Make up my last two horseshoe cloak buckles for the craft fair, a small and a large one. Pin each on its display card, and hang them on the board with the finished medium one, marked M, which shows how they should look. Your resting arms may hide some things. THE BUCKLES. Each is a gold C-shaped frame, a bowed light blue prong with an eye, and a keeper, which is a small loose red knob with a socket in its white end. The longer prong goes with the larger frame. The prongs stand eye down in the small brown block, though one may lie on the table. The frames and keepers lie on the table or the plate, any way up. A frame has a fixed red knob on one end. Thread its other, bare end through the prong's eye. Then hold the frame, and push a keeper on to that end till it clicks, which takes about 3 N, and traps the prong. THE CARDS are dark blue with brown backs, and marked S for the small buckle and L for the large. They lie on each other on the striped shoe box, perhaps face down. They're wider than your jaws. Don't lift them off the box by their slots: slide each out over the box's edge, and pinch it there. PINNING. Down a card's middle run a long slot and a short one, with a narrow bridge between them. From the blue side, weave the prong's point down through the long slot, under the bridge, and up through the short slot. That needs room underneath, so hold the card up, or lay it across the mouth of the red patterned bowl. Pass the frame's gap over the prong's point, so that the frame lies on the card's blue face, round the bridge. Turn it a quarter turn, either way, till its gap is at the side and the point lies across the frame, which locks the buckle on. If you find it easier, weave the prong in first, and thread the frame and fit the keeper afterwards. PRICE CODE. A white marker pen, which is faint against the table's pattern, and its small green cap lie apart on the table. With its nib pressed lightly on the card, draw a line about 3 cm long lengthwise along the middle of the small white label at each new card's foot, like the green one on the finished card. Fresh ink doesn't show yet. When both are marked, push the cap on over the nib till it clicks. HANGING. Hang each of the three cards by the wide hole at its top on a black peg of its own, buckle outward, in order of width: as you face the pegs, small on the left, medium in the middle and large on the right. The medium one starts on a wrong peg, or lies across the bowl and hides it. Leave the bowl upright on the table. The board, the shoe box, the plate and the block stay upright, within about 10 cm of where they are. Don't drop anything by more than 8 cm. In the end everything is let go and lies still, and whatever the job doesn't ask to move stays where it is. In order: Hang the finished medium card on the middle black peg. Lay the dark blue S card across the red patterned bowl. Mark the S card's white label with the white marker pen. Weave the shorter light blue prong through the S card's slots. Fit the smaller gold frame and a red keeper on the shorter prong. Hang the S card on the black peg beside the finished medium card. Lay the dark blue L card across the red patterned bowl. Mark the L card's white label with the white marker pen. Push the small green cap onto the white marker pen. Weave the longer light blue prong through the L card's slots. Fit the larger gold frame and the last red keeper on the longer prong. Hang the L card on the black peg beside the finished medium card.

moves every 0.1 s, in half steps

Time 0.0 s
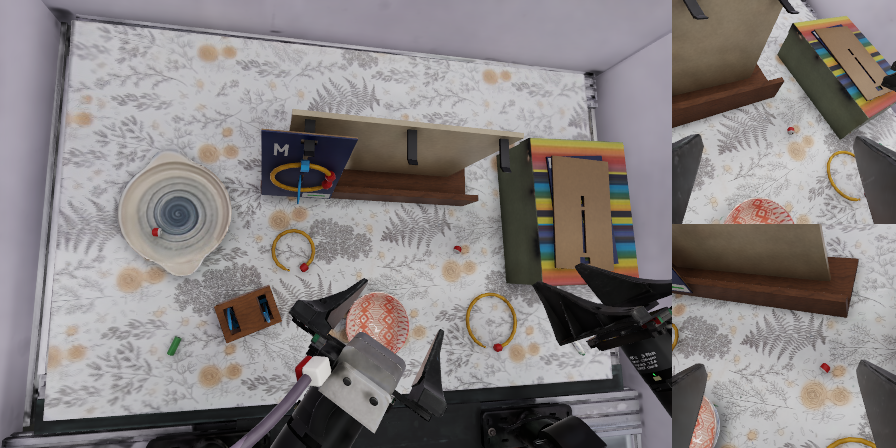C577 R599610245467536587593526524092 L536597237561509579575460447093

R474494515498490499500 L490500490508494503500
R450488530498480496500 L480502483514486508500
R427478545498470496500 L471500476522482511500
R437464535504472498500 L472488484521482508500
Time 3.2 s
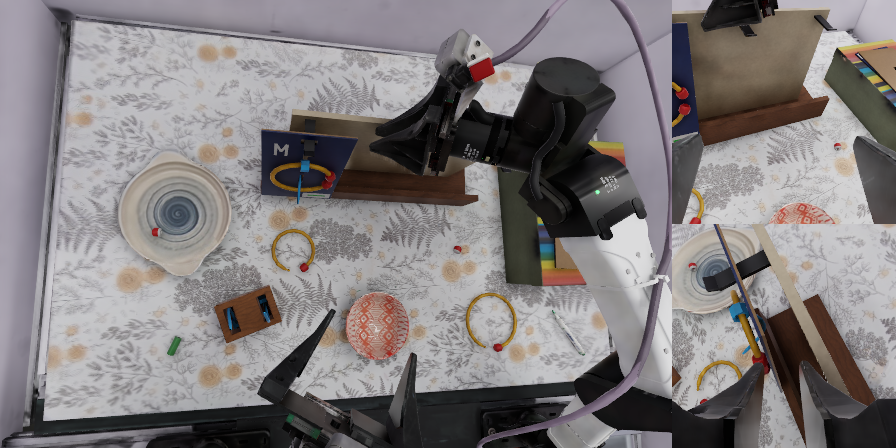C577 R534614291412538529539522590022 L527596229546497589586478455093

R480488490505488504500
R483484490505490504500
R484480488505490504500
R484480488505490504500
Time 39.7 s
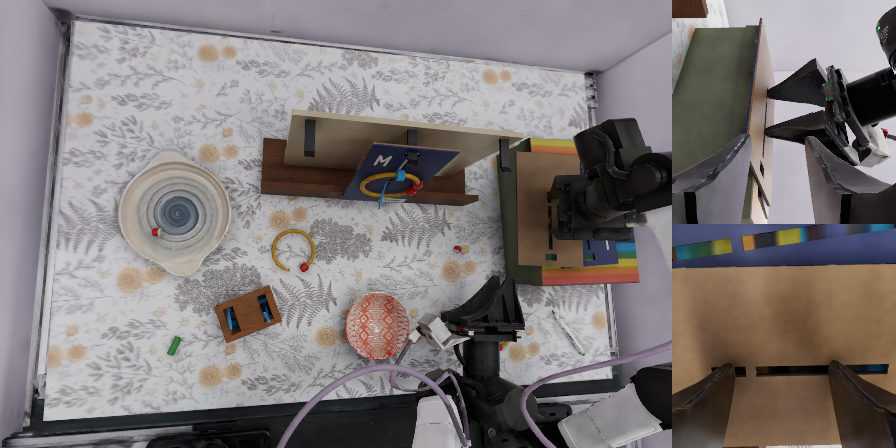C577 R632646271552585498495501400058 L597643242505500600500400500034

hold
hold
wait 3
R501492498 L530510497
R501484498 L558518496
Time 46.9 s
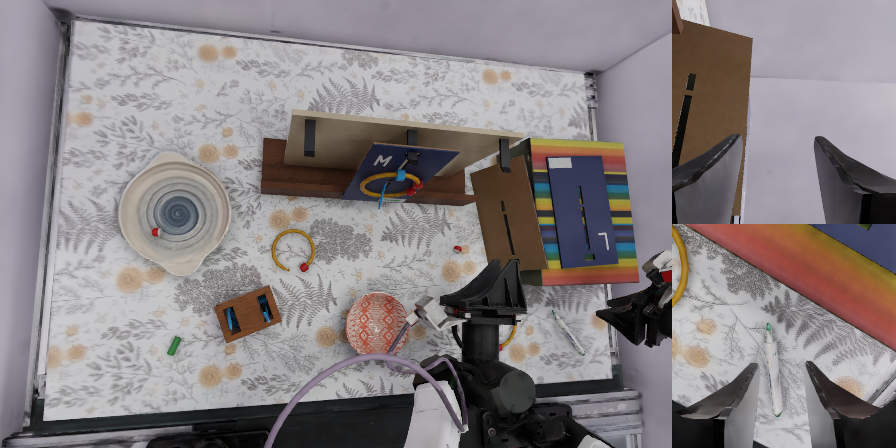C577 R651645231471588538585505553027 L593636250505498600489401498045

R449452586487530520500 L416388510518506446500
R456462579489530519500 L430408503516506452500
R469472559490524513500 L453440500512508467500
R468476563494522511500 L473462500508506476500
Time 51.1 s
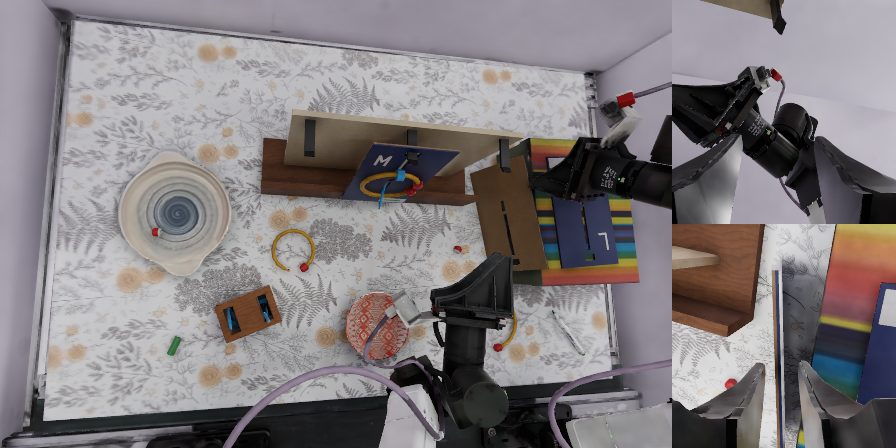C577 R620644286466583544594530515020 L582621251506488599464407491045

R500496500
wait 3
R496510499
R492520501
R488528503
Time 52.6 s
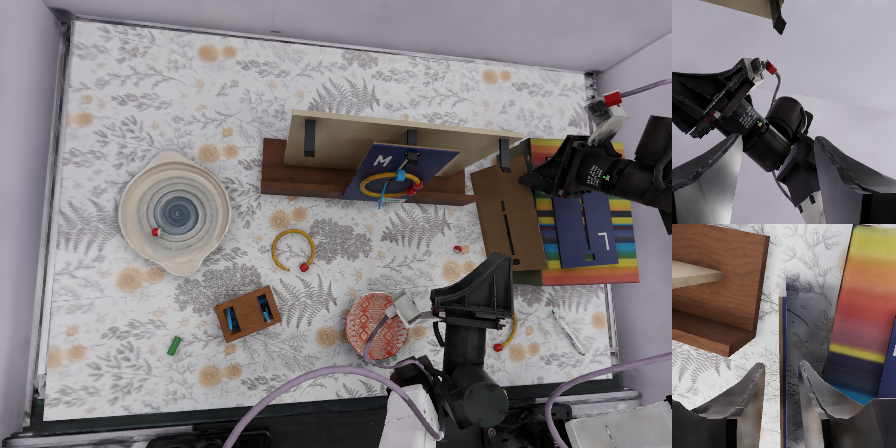C577 R617647289465581546594531516016 L582621251506488599464407491045

R493530490493500500480
R497528488494500498489
R497526488493500500500
R497526488493500500500
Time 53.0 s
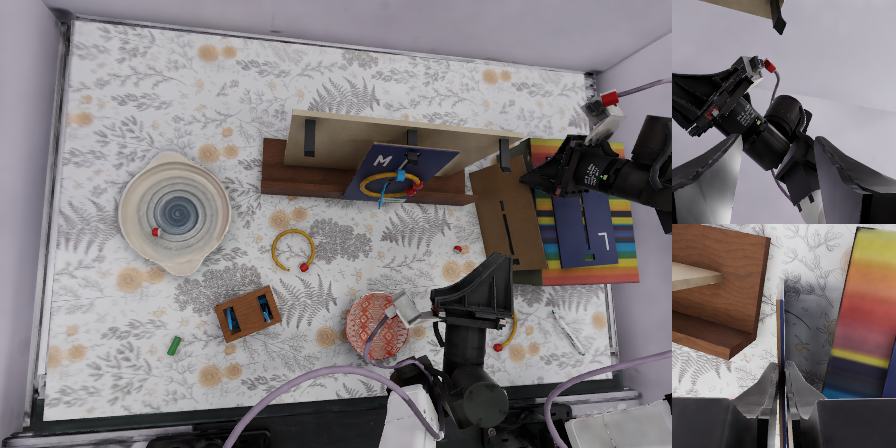C577 R617648289465581546594531516004 L582621251506488599464407491045

R497526488493500500500
R498524486493500500497
R498524486493500500497
R498524486494500498497
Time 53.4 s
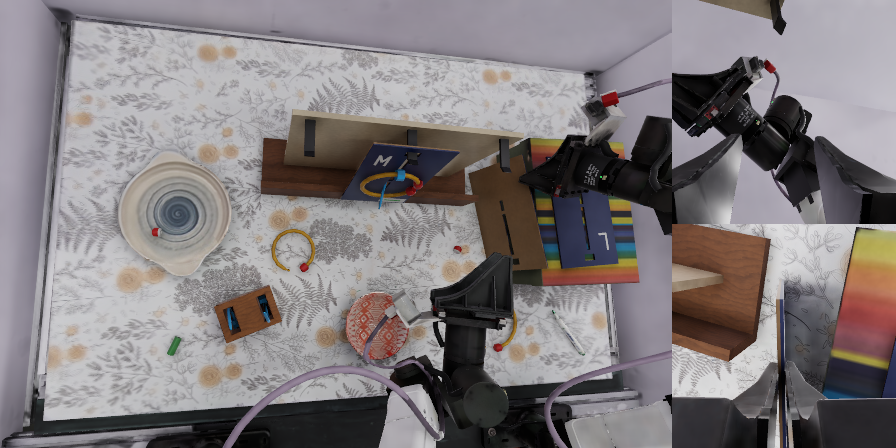C577 R617648289465581547594531516004 L582621251506488599464407491045

R498524486493500500497
R498524486493498500497
R498524486491498498497
R498524486491498498497
R498524486491500498497
R491492486491500498497
R484462485491500498497
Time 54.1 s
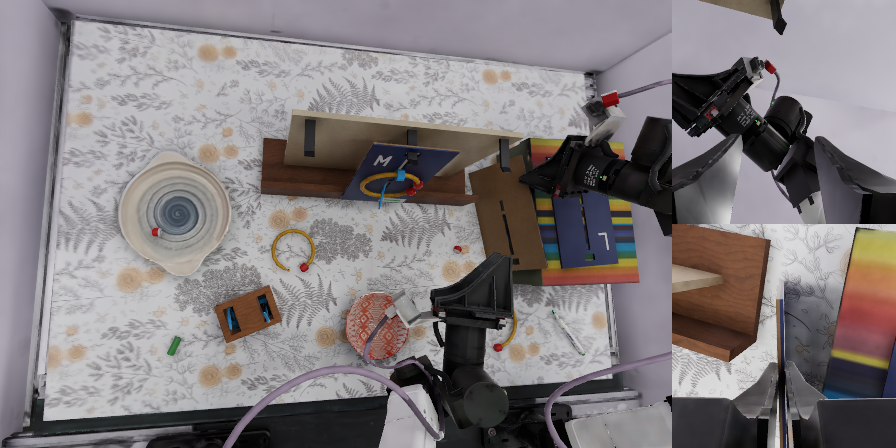C577 R616648289465581547594531516004 L582621251506488599464407491045

R486432485491498498497
R491404488493500500497
R504396491502504511497
R515404486505510521497
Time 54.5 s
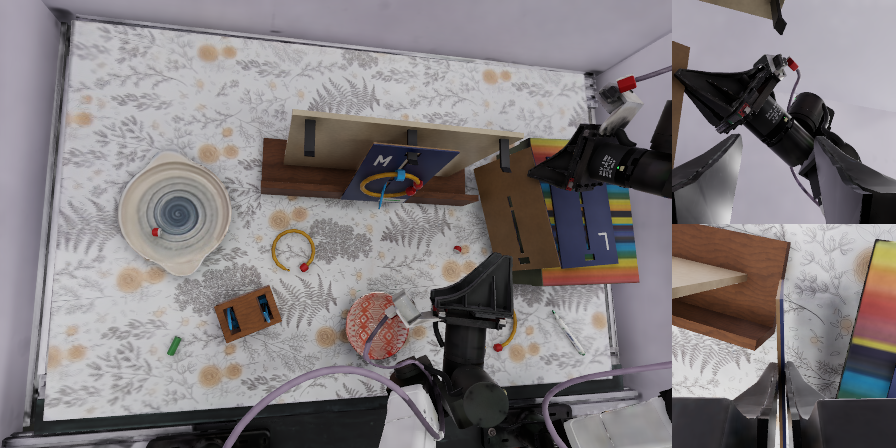C577 R614639290465582546594530517004 L582621251506488599464407491045

R518422479505514534497
R519412477509518544497
R523398479517520550497
R518384486524520552497
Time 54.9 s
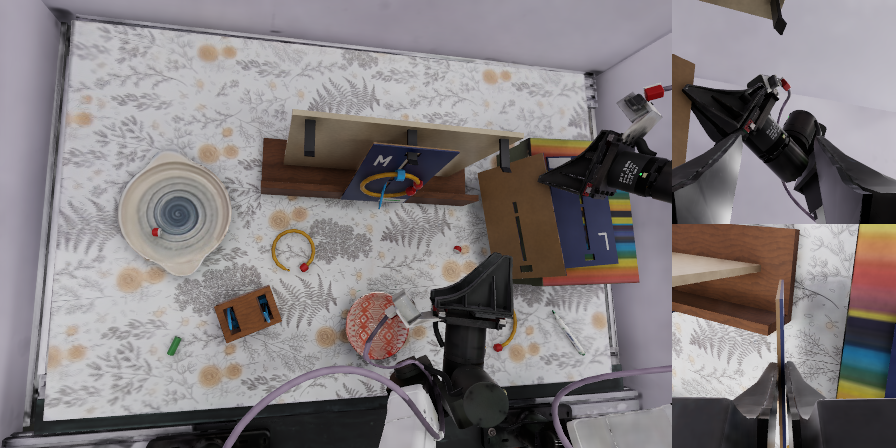C577 R618635286457577547588546506004 L582621251506488599464407491045

R513376492530518554497
R510376493530516554497
R514378488528514556497
R518376486528514556497
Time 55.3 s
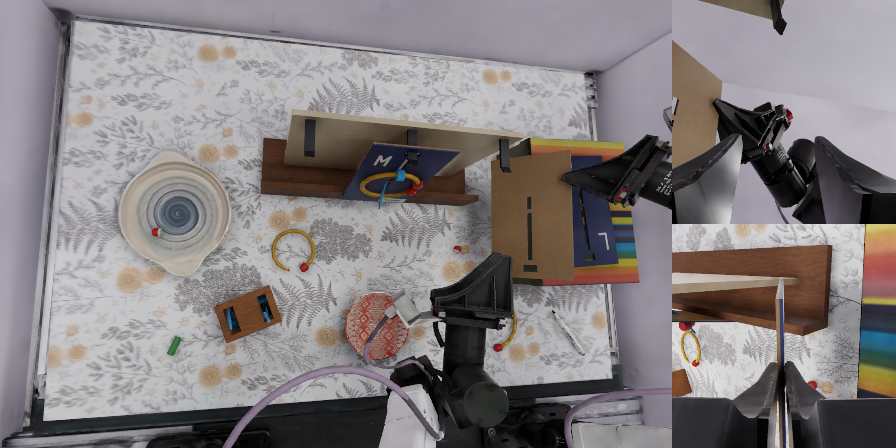C577 R621626285447562558576565500004 L582621251506488599464407491045

R520374483530512557497
R519372477530512557497
R516372475531510555497
R515372474531508555497
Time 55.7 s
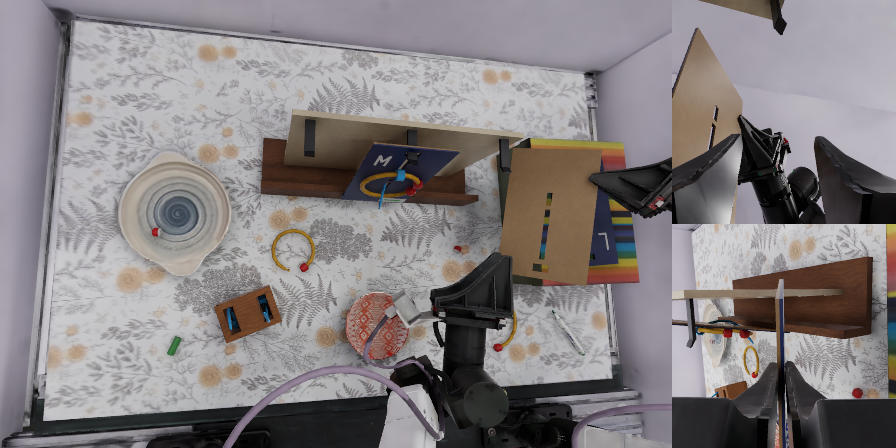C577 R625618283441544568557582497004 L582621251506488599464407491045

R501384478534510552497
R489396484535510551497
R487410488530506537497
R492414494528500523497
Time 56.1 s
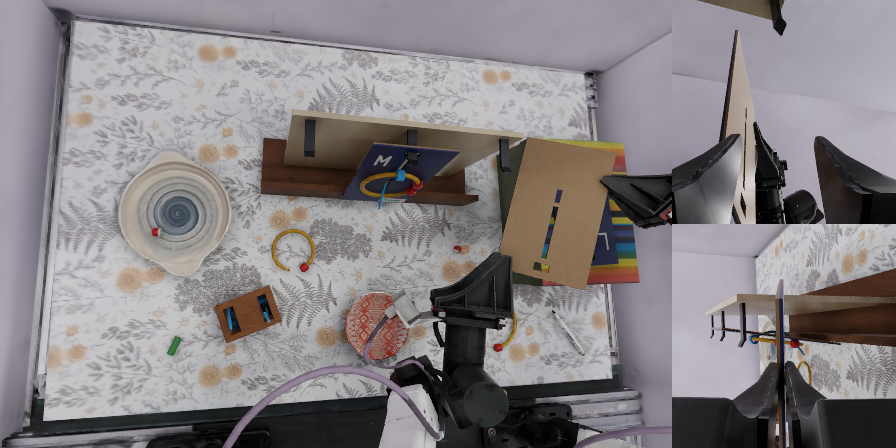C577 R624613281440526575539592499004 L582621251505488599464407491045

R498416496524498511497
R496426489520496507497
R495438484512494507497 L501504498
R496444482511494506497 L501504498
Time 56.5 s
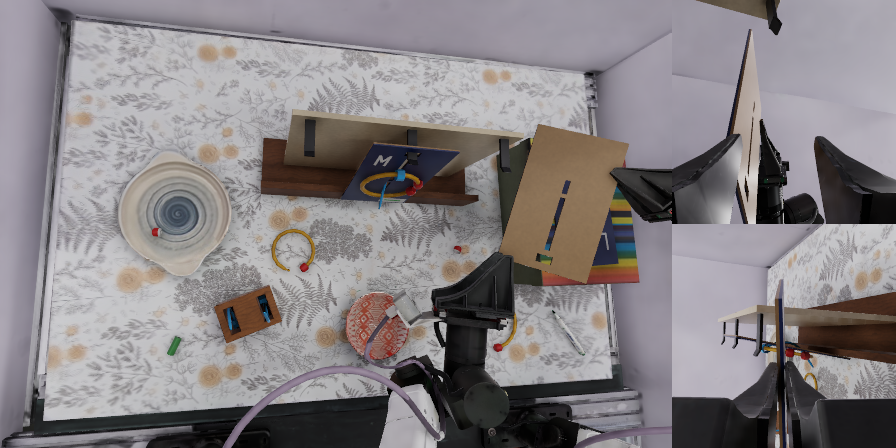C577 R625609283440521577538592505004 L582620251505488599463408490045

R494450481508494506497 L500506500
R495458484505496506497 L500508500
R495470486502496507497 L502510501498500506500
R494484491498496506496 L503512500498500506500
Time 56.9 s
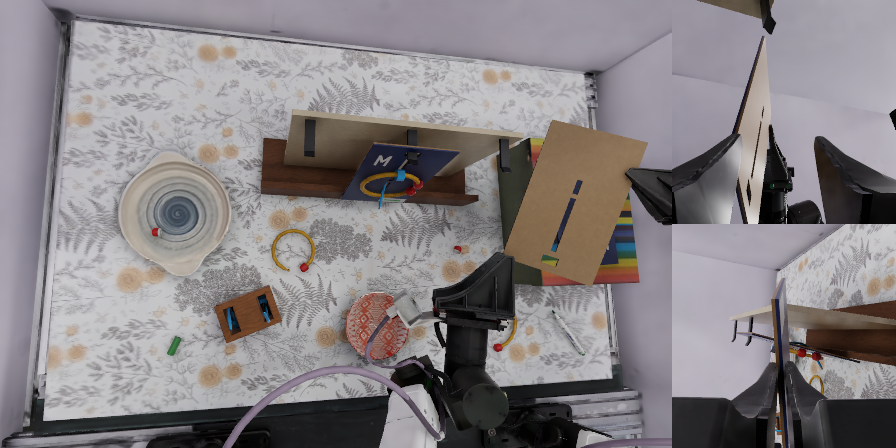C577 R625604281439516578537592510005 L582620251505487599461409490045

R495496496496496505496 L503512500498500506500
R497500498495498504496 L502512501498500506500
R496500499 L502510501498500506500
R496500499 L502510501498500506500
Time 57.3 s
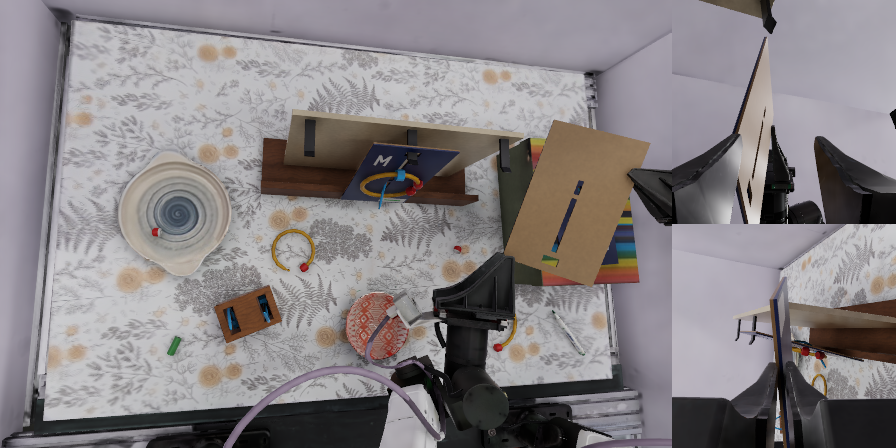C577 R625603281439516578536593509005 L582620251505487599461408490045

R496500499 L503510500498500506500
L502510501
L500508500
L500506500
